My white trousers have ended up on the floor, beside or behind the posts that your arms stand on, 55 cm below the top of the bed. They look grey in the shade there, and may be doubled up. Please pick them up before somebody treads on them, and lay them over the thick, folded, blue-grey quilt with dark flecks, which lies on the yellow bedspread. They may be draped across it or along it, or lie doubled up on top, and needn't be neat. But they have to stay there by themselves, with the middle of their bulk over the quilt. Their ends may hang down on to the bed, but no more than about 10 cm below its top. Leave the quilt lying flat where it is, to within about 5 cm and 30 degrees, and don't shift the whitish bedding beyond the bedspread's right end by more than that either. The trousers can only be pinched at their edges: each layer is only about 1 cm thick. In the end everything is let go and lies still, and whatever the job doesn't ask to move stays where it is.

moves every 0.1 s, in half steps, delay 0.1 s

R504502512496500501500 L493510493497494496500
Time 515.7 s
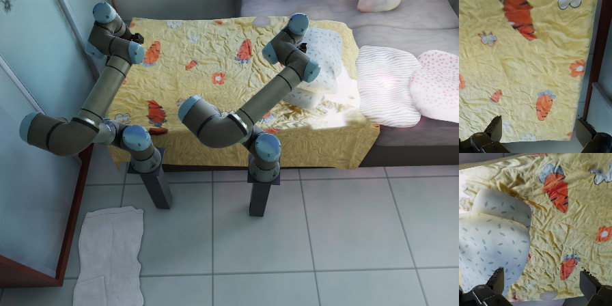C558 R566761543503587549400499508088 L386761557502587549400498508088

R508506523494498499500 L485518484495488495500
R518512548488496500500 L466540467490476488500
R525516563482496499500 L456554455489468484500
R534520583476496500500 L437578438484454478500
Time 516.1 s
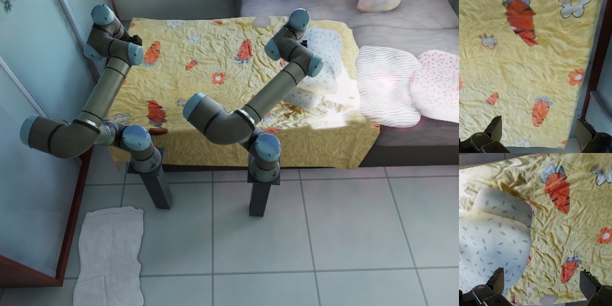C558 R568763548503590544400500506088 L382765554502589546400503498088

R536524591474494500500 L431588426482446477500
R539526599474494500500 L423596416478438475500
R537526597472494501500 L425596413478436475500
R539526597472494501500 L427596413480436477500
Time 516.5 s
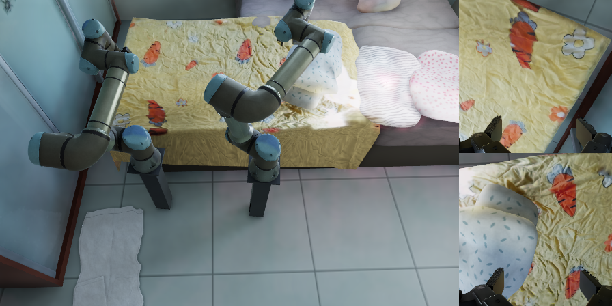C558 R574767565501596529400500503088 L370781541501594535408515464088

R539526597472494501500 L429598413480436479500
R536526595474494500500 L433596414480436479500
R536526593474494500500 L435594414480434479500
R532522580478494500500 L439594415481432481500
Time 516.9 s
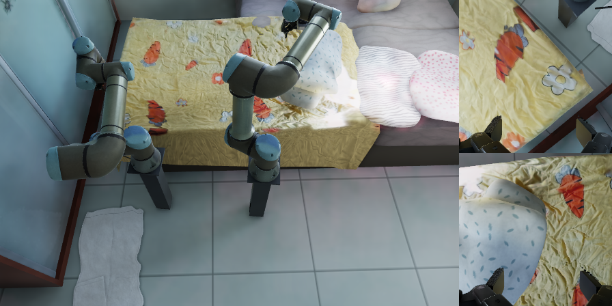C558 R581771582500599513400500499088 L357799525502597523433519429088

R527518566480496499500 L441594415481434483500
R515514544486496500500 L443592414481434483500
R512510533490498500500 L443592414483434483500
R505506515 L447590414481432485500
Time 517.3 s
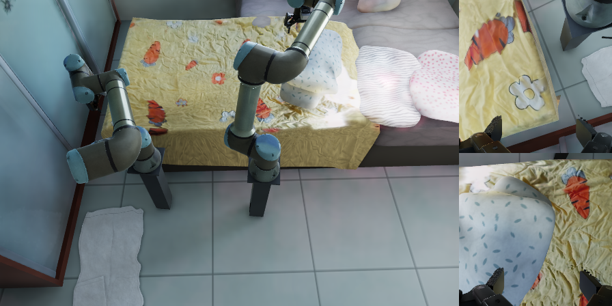C558 R585774593500600501400500496088 L346816509506599513470514406088

R503502508 L449590411481432485500
L452588409481432485500
L454588404483432485500
L459586403483432485500
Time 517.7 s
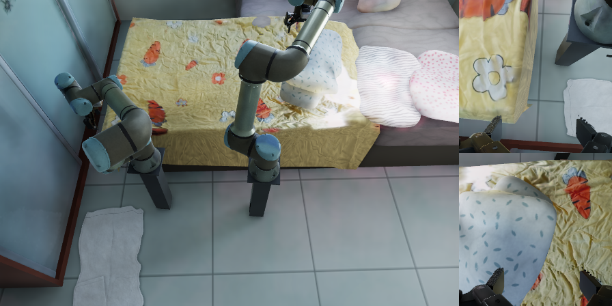C558 R586774595500600500400500496088 L337832493511599505513504401088

L461586401483432485500
L467586400484432487500
L469584398484432487500
L472584395482432487500
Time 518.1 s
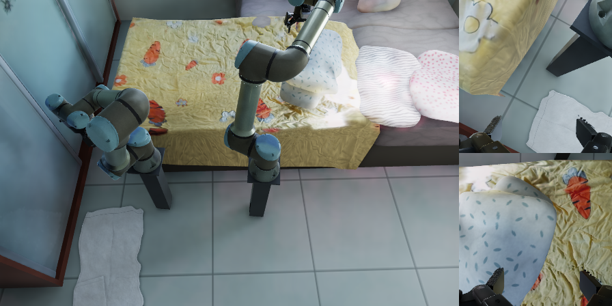C558 R586774595500600500400500496088 L330847475519598501553491416088

L472584395484432487500
L474584395484432490500
L476584394485432492500
L476584394485430492500
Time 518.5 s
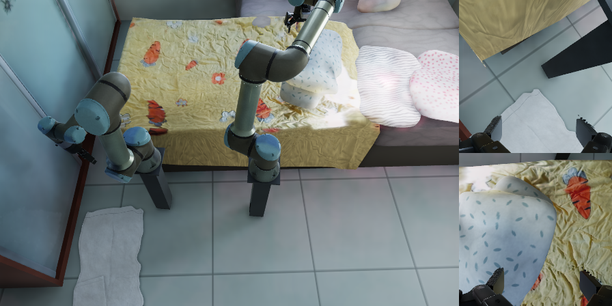C558 R586774595500600500400500496088 L325862456526597501582479447088

L476584394485430492500
L476588393485430494500
L476590391483432497500
L477596388485430496500
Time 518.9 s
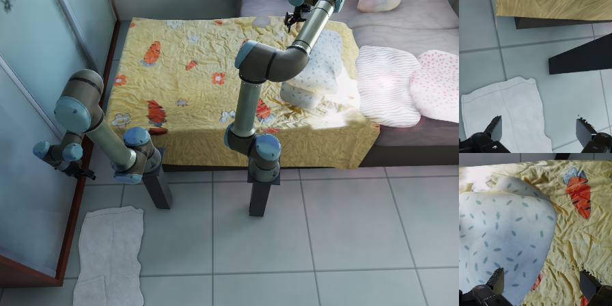C558 R586774595500600500400500496088 L321878437529596504595472489088

L479598386486430498500
L481602386486430498500
L483604385484430501500
L484608383484430501500
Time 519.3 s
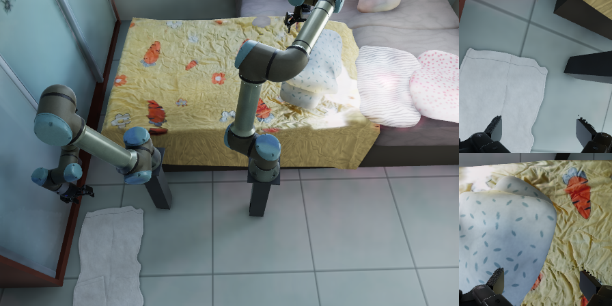C558 R586774595500600500400500496088 L317896417528596507590472533088

L486610383484430503500
L486610383486432502500
L489608384487432504500
L489608384487432504500
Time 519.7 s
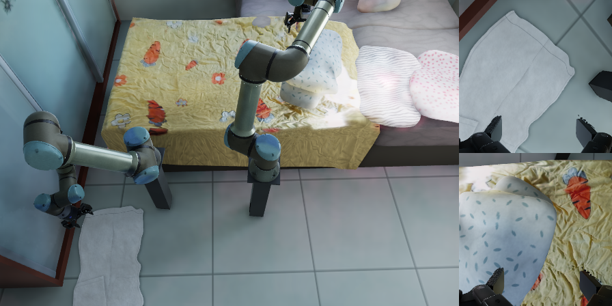C558 R586774595500600500400500496088 L315915396523597509567478571088

L490610382487430506500
L488608382487432506500
L488608380487432508500
L488608382487434508500
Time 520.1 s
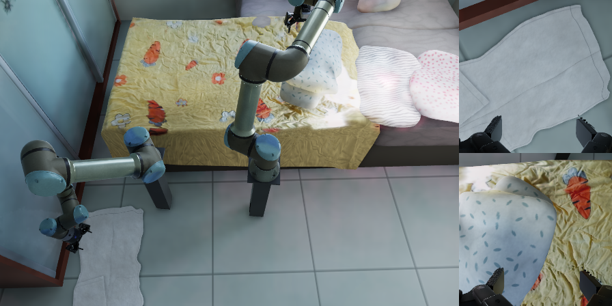C558 R586774595500600500400500496088 L313935374515598509532487594088

L490608380488432510500
L492600390488438510500
L493592398488442510500
L495576420489454510500
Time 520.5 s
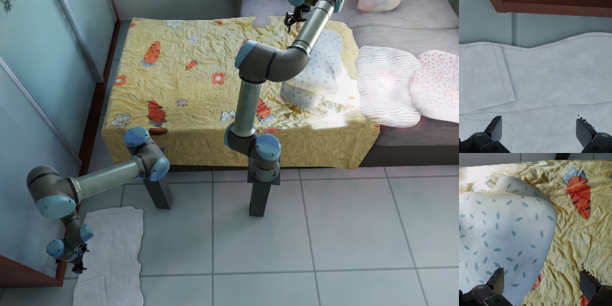C558 R586774595500600500400500496088 L311954354506600505492495600088

L497564432491462508500
L499544456495474505500
L498530466496482503500
L502514486498492502500
